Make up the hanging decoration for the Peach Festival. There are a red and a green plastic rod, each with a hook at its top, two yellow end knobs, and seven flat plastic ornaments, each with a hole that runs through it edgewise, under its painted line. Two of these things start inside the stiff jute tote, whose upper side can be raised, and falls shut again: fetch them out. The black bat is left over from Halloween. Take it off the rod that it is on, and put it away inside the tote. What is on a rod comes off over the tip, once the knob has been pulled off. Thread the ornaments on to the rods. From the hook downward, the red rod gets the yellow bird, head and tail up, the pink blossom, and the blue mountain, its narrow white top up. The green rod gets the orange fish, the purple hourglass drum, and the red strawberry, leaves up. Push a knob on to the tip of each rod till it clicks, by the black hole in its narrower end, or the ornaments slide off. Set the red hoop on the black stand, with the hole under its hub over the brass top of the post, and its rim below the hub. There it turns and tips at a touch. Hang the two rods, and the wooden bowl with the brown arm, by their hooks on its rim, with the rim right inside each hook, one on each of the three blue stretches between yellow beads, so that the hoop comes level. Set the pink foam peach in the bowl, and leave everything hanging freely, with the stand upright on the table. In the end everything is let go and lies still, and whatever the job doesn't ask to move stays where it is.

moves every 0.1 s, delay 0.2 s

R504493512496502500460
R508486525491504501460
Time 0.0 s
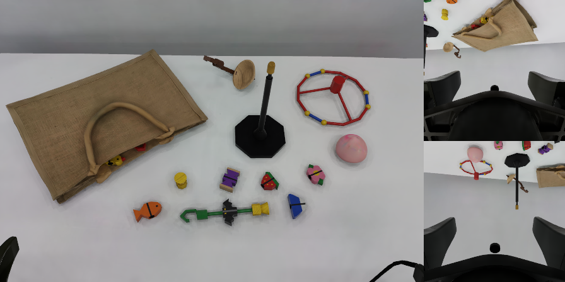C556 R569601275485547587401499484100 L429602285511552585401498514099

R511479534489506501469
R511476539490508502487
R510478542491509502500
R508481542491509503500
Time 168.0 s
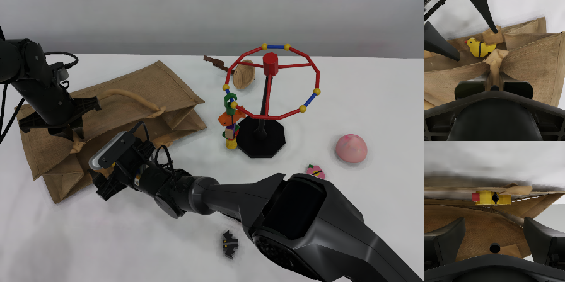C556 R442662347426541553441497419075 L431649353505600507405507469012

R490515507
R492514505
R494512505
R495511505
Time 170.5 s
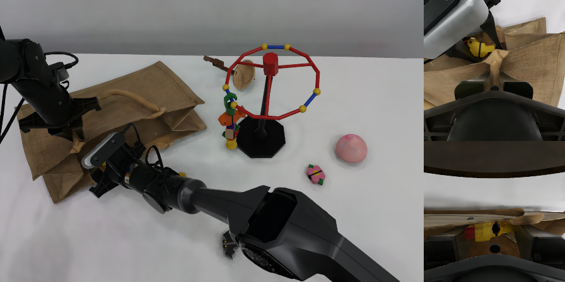C556 R435671352426542553441497419050 L431649353505600507405507469011

R509491494
R517482488
R524479482
R527476480
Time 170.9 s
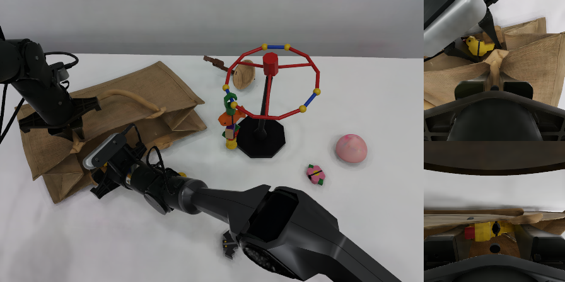C556 R436671352426542553441497419050 L431649353505600507405507469011

R530477479
R532480479500499502490
R524484484
R524485482499497502490
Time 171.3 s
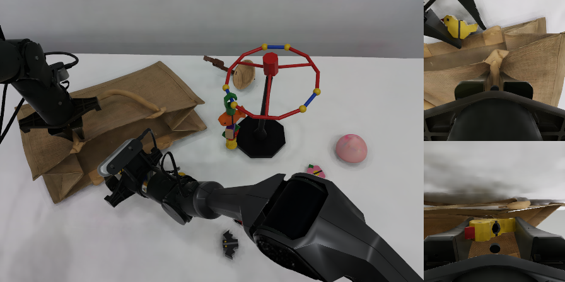C556 R447666344427543553440497420050 L431649353505600507405507469011

R528486481497496502490
R531486480497496502490
R534487480496496502490
R535487480496496501490
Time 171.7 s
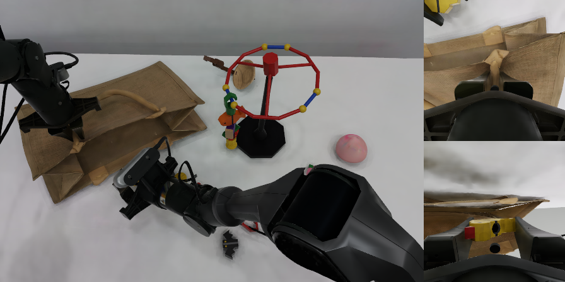C556 R454663337425544550442495418050 L431649353505600507405507469011

R534488480496496501490
R535489480496496501490
R536491480496496500490
R536492480496497500490
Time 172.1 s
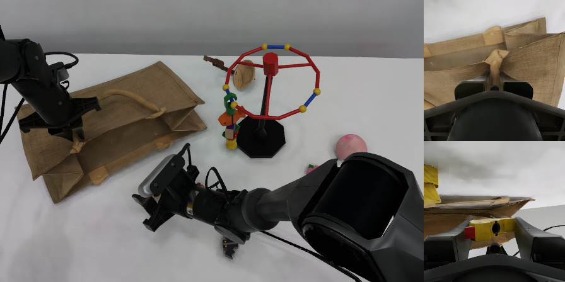C556 R465660329423546544446490416050 L431649353505600507405507469011

R537495481496497499490
R538497481497496499490
R538499482497496499490
R538501482497496498490
